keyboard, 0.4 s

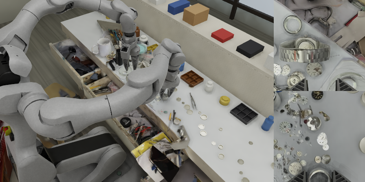R 150 972 963, -4 98 21, 97 -1 23, 33. L -37 929 1134, 2 100 4, -95 1 30, 38. Camera 999, 0 70 72, 100 0 0

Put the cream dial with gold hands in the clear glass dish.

R> r6 s1 x7 L> d7 r2 s8 k1 e3 x1
